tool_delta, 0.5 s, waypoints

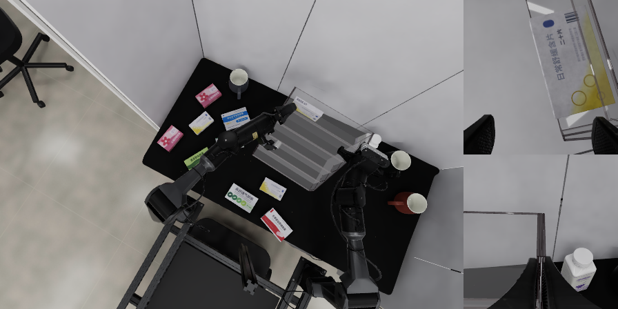R 428 751 158, 50 42 76, 84 0 -55, 2. L 173 722 271, 84 10 53, -22 96 16, 69. Camera 1065, 0 98 17, 100 0 0

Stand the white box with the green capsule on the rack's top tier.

R500500499500501501498 L502501495500500501501
